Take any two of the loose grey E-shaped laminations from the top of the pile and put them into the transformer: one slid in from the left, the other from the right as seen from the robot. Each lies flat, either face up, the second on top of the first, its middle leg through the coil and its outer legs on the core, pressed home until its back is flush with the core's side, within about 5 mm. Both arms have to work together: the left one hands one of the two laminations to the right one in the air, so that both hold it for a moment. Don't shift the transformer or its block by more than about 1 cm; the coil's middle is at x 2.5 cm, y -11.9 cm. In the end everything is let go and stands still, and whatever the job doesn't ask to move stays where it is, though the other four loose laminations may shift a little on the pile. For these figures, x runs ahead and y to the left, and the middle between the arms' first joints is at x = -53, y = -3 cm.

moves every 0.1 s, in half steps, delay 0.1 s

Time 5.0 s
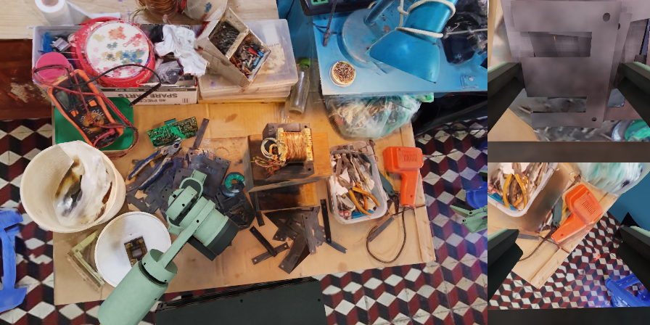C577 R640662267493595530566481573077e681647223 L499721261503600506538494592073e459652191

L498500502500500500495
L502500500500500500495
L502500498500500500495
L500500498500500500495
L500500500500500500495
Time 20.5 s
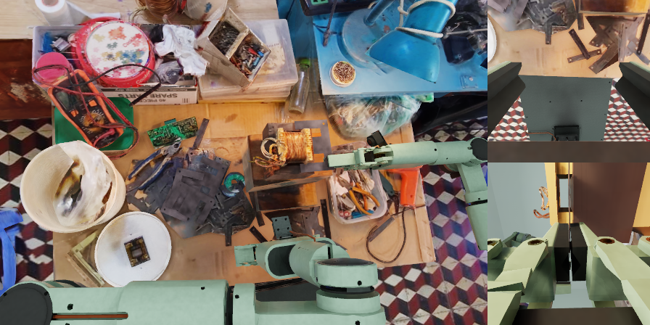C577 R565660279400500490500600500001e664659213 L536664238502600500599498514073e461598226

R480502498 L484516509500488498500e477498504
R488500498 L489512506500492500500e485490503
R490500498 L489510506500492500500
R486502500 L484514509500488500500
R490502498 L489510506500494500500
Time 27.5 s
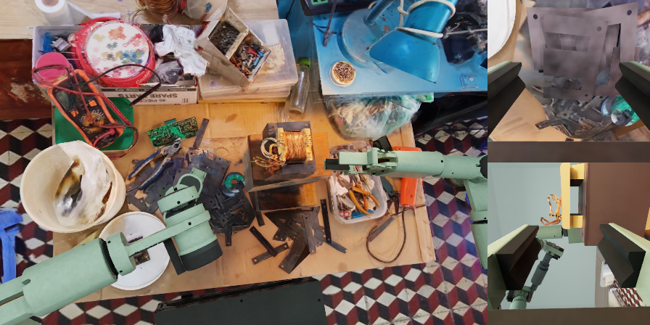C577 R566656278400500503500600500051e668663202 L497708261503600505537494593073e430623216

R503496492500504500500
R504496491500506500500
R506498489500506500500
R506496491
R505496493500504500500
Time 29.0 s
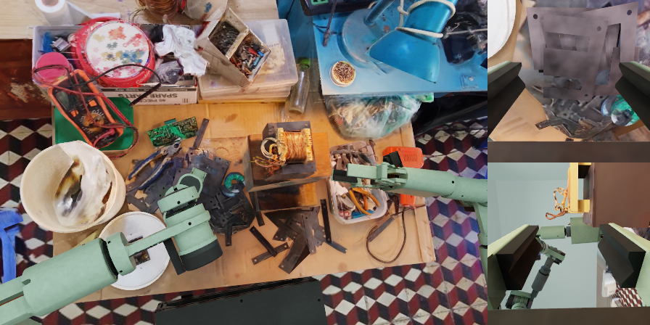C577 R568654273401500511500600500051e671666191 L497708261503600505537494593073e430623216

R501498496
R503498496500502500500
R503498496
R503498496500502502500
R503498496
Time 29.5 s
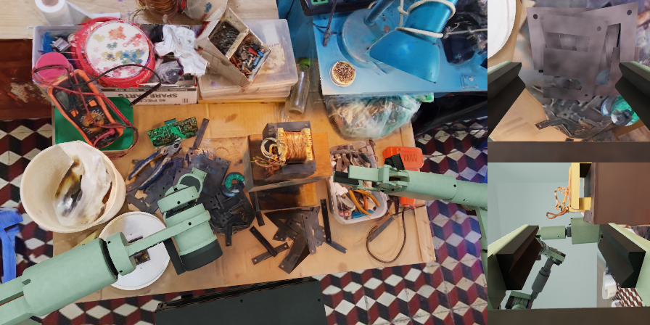C577 R569653272401500513500600500051e672667189 L497708261503600505537494593073e430623216

R501498496500502500500
R500498498
R502500498
hold
hold
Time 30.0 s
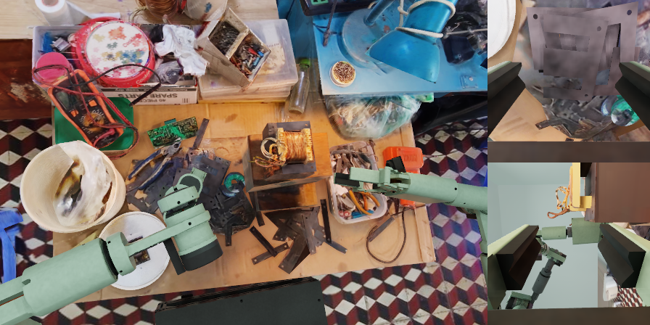C577 R569653272401500514500600500051e672667187 L497708261503600505537494593073e430623216

hold
L504516501500504500500e505506497
L512544500502516500500e513512494
L512550500502518500500e515512495
L506524499502508502500e509506497
L502504498
hold
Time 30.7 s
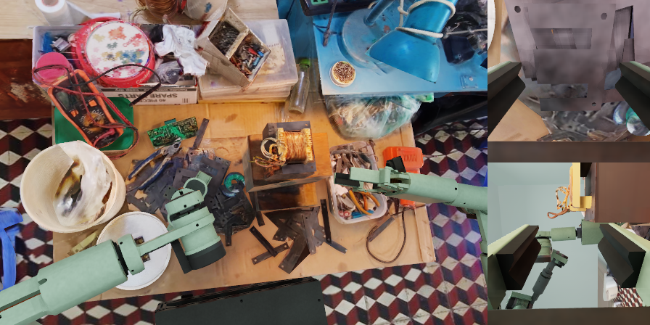C577 R569653272401500514500600500051e672667187 L499716261502600506546494588073e433625215

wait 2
L500512502e500504498
L501534504e507514493
L502536502e508516491
L502518498e501508496
hold
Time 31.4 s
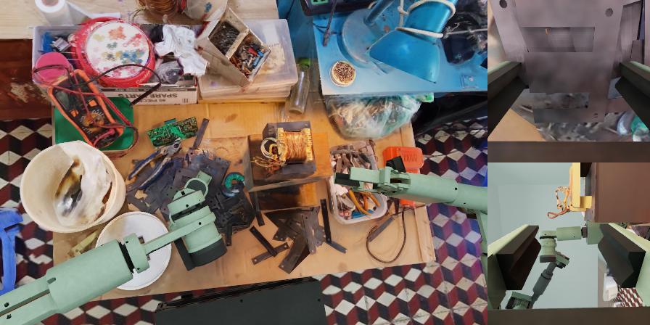C577 R569653272401500514500600500051e672667187 L499721262502600506546494589073e434627214

hold
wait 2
L500500500500500498495
L500500500500500498495
L498500500500500500495
L500500500500500500495
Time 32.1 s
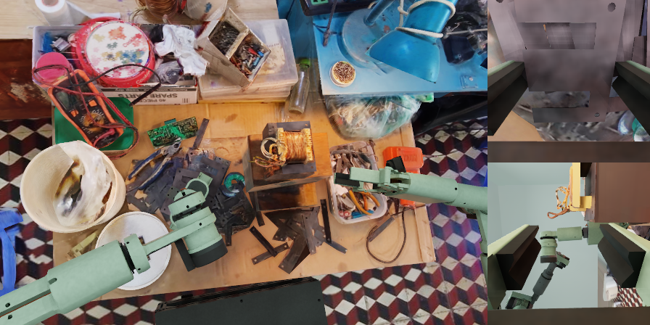C577 R569653272401500514500600500051e672667187 L500721262503600506546493588069e434627214

L500500500500500500495
L500500500500500500495
R503492492500504500500 L500496500500500500509
R506488487500506500500 L500492500
R504492487 L500492500
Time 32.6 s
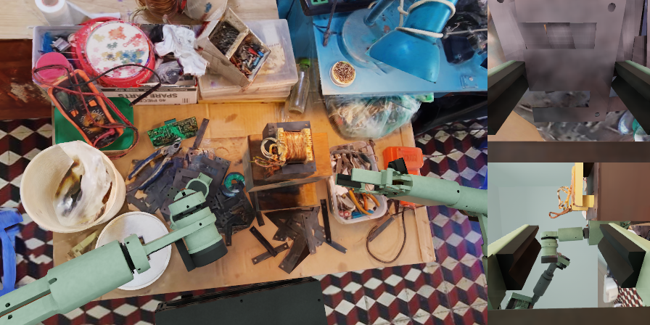C577 R570652270401500516500600500051e673667184 L500721262502600506547494588068e434627214

R506490487500506500500 L497486493
R509486483500508500500 L496480487
R504492487 L499488492
R504492489500504500500 L497488491
R509486483500508500500 L496480487
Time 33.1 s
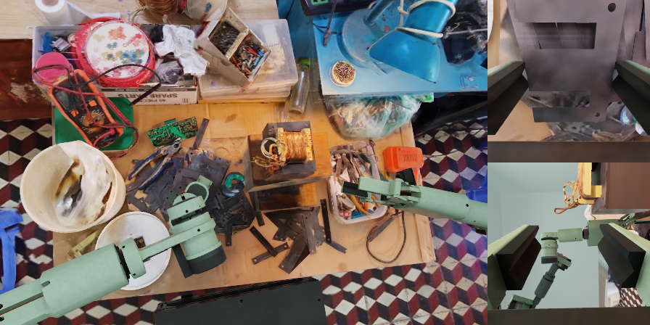C577 R571649267402500521500600500051e675668177 L500717259503600506547494588069e432626214

R506492487 L497486493
R506494489500504500500 L497488491
R507488485500506500500 L499482486
R504492489 L497486491
R503498496500504500500 L498496498502540502500
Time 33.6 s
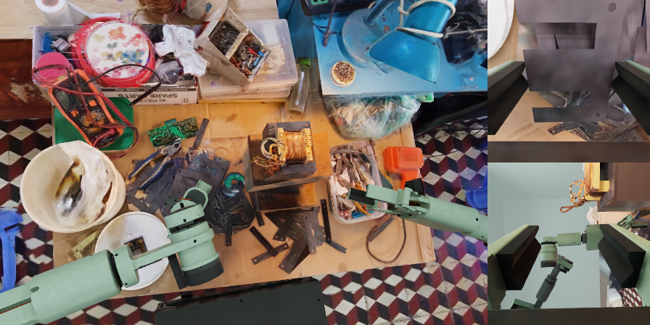C577 R573646263403500525500600500051e676668171 L499713256503600506547494588069e429625214

R500500500500508500500 L500500500503582505500
R500502500500508500500 L500500502503588505500
R500502500500508500500 L500498502503588505500
R500500502500508500500 L500498502503588507500
R500500500498506500500 L498500502503586507500
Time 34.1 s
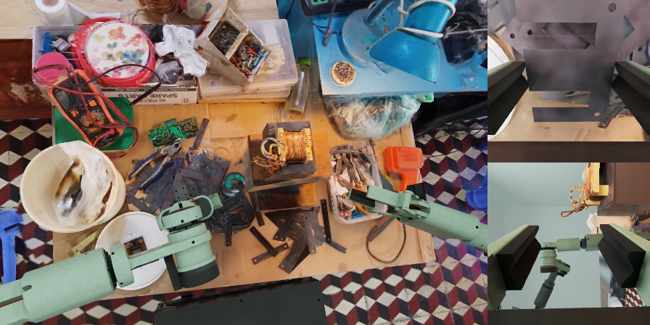C577 R573646264405499533500600501051e675669165 L499712256503600506598496521069e428619217

R500500500498506500500 L500500500503588505500
R500500500500508500500 L500498500503588505500
R500502500500508500500 L500498502503588507500
R500502500500508500500 L500500502503588507500
R500500500500508500500 L500500502503588505500
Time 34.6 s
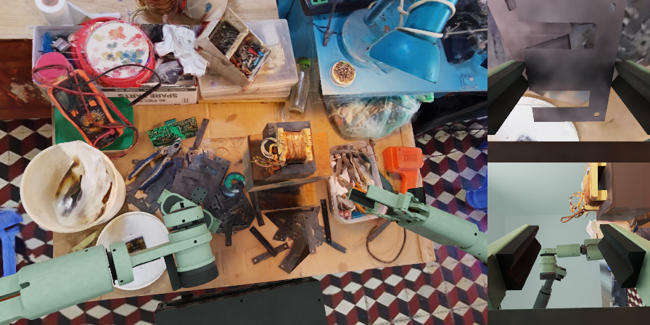C577 R573646264408500539500600500051e673669160 L499712257503600506578502437069e428613220

R500500500500508500500 L498500502503588505500
R502500500500508500500 L498498502503586505500
R500500500500508500500 L500498500503588505500
R500500500500508500500 L500500500503588507500
R500502500500506500500 L500500500503588507500
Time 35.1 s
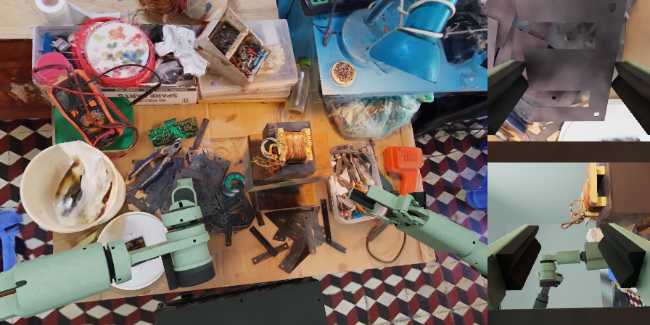C577 R573646264411500546500600501051e671669155 L499712257503600506499506400069e428608222

L500498502502546502500
hold
L500500500
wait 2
L516478503500508500500e511492504
L555418502500526502500e542472516
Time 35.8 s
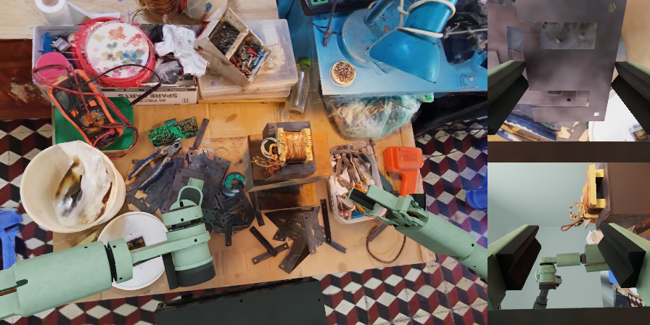C577 R574646264412500547500600500051e670669154 L499711257503600506477506403069e432603224

L593352492497546506500e575446525
L611314471495562505500e597430527
L603310447493566507500e596426519
L576338438493560507500e585434511
L545398455495538503500e552456505
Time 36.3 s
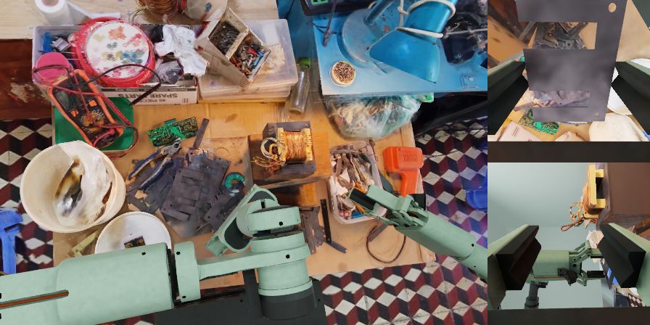C577 R574646264412500547500600500051e670669154 L522670249499600500433500426069e448591228

L515462484500514502500e518484501
L502494498
hold
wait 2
R489504496e497500495
R460518487498502502500e490502488
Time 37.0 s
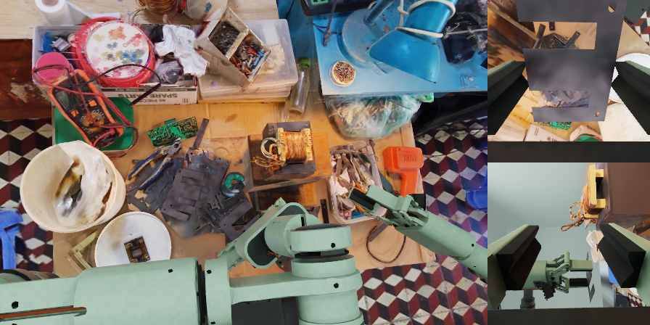C577 R573646264412500547500600501051e669669152 L526661245498600499425498434069e454586229

R422534472496504501500e482502476
R393542453496504499500e477502471
R380540434496504499500e473502467
R377534417498504500500e472500465
R384524408500504500500e476498465
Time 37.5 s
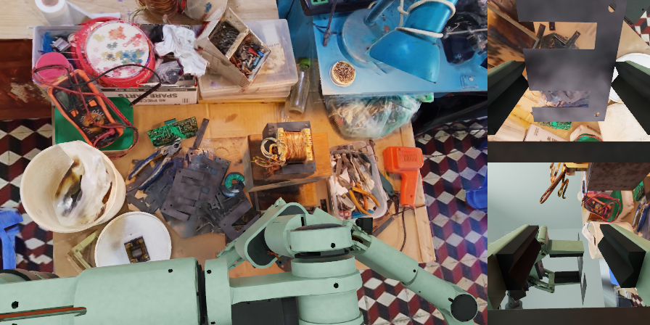C577 R545655249414501551500600498051e664669146 L526661245498600499425498434069e454586229

R402512410502504500500e479498470
R426504424e484498477
R458500452e490498488
R487498483e497500495
hold
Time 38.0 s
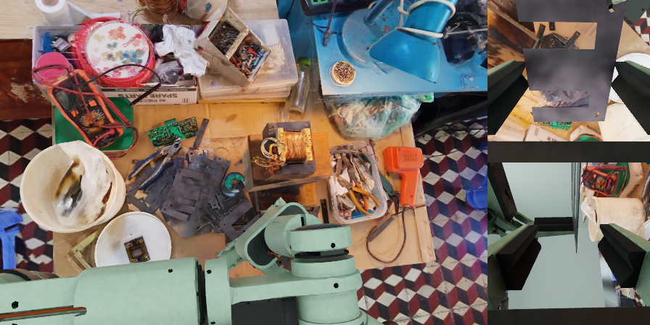C577 R528657233415500552499600499051e660669141 L526661245498600499425498434069e454586229

hold
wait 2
R500504500e519504522
R500510502e527506533
R500506502504500501460
R500502500502500500460
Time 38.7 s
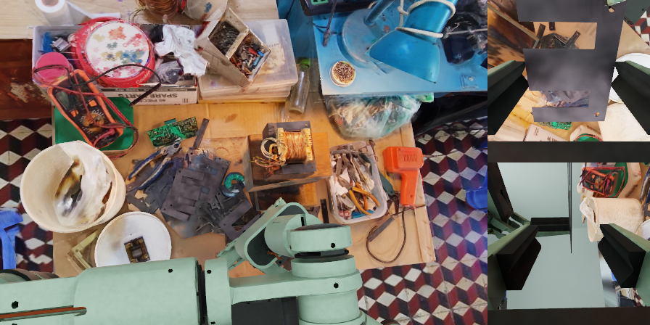C577 R528658234415499553499600499041e663670144 L526661245498600499425498434069e454586229

R500502500500500500460e487498481
R500500500500500500479e487498481
hold
hold
hold
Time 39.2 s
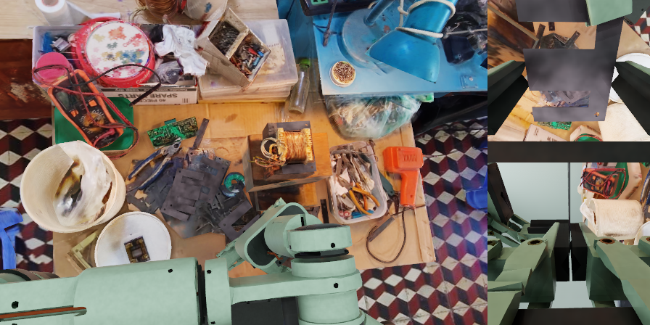C577 R528658234415500553499600500002e663670145 L526661245498600499425498434069e454586229

hold
hold
L500500500500500500514
L500500498500500500507
L500500498500500500506
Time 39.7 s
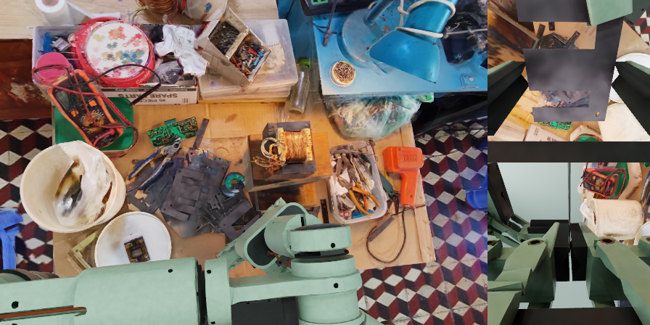C577 R528658234415499553499600500002e663670145 L526661245498600499425498434072e454586229

hold
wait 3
L500492500
L500484500
L500478500
L500472500
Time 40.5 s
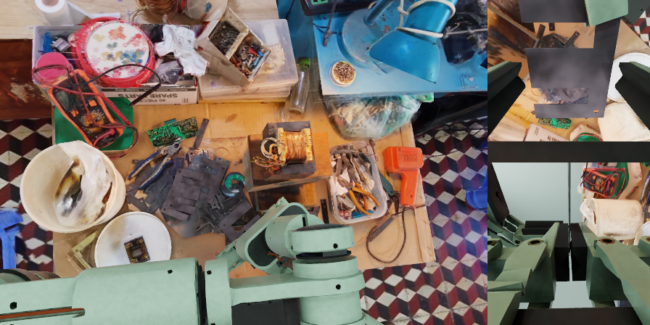C577 R528658234415499553499600500002e663670145 L526659245498600499424498435073e454585229

L500484500
L500484502
L500476502498498498500
L500484500
R499500506500502500499 L495486503499496496500
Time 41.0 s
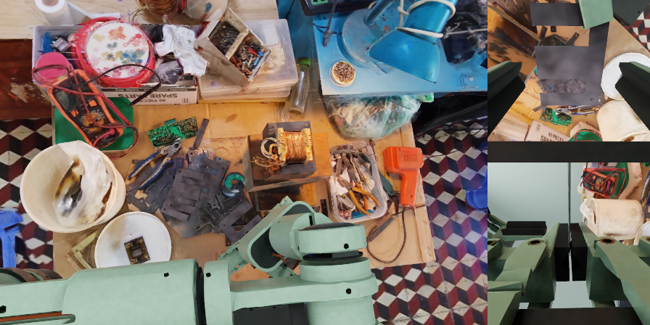C577 R528658234415499553499600500002e662670144 L526653245499600499425498434073e452582229

R496500513500506500499 L495480507497494491500
R493500519500510500499 L489486514495492485500
R492500525500510500499 L485496518493488481500
R495500515500506500499 L490500510496492489500
R495500515500508500499 L490500510494492489500
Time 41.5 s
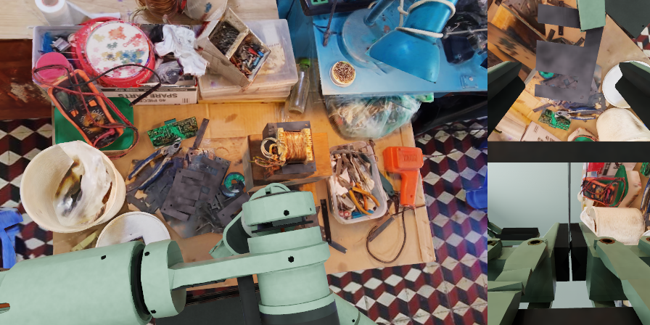C577 R527658238418500558499600500002e656670141 L523651249510599495430504429073e444584229

R492500523500510500499 L487500516491488480500
R494498513 L487502514494492487500
R495500515500506500499 L490500512494492487500
R492500523500510500499 L487498516493488481500
R493498515500508500499 L488502512496492489500
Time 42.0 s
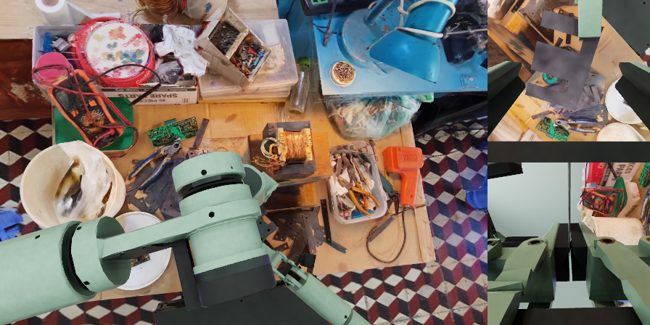C577 R525659243424500565499600500002e650669139 L520650253527596491439510422073e433589228

R495500515500508500499 L490502510494492489500
R492500523500510500499e475500504 L487498516493488481500
R493498515 L488500512496492487500
R495498515502506500499 L490500512494492487500
R492500523500510500499 L487498518491488480500
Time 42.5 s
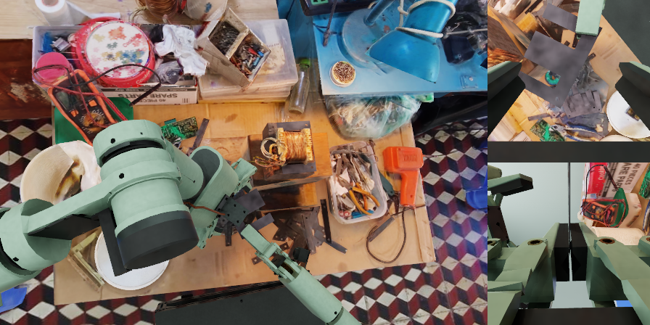C577 R524659248429499570499600500002e643669138 L519650255540591489446513417073e422595225

R493500515500506500499e473496493 L488502512494492489500
R494498513500506502499 L490502510494492487500
R494500523500510498499 L489498518494488479500
R493498515500506500499 L490502512496492489500
R495498515500506500499e483500507 L492500513494492487500
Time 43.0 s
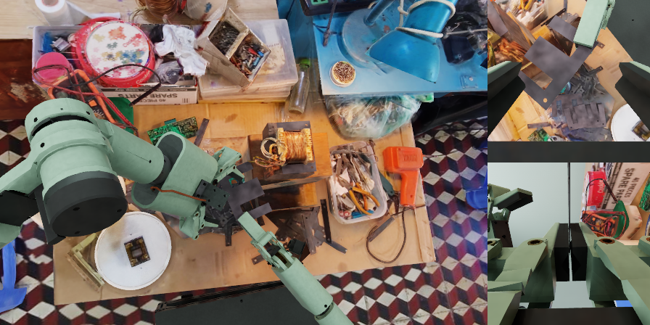C577 R522658253434500575499600500002e636668139 L514650260553584488456515411073e414601221

R494502523500510500499 L490498521492488478500
R493500515497508504499 L490502512494490487500
R493498515500506500499 L492500513494490487500
R492498523500510500499 L490498521491488480500
R495500515500506500499 L494502513494492487500
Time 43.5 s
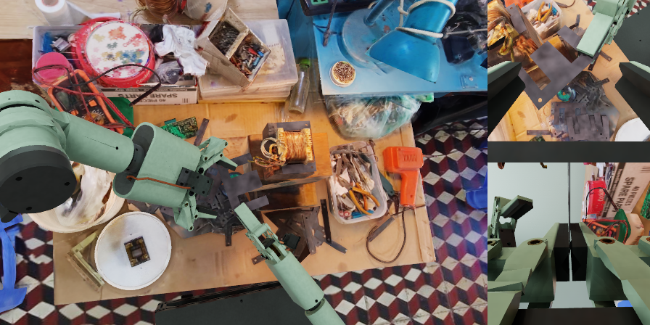C577 R521659258440500580499600499002e631668140 L513649264568573489468516407073e409607217

R493498515500506500499 L494500513494492487500
R492500523500510500499 L490498521492488478500
R494498513500506500499e492504521 L494500513494490487500
R495498515500506500499e493506525 L494502513494490487500
R492500525500510502499 L492498523492488478500
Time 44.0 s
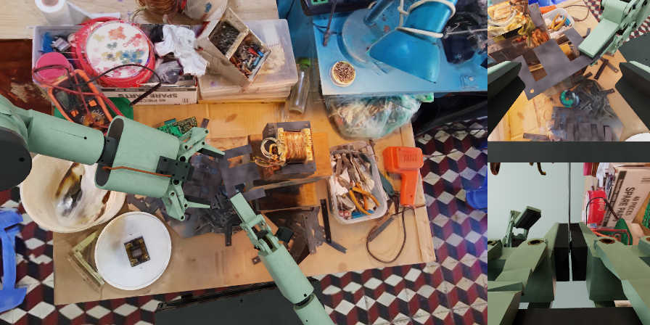C577 R520659263445500584500600500002e626668144 L511648269579561492479515404073e405613212

R493498515500508500499 L493502515494492487500
R494498513500506500499 L496500513494492487500
R493500519500508500499e490504535 L495496519491488480500
R495498515500506500499e499508538 L494502513495490485500
R494498513500506502499 L494500511496492487500
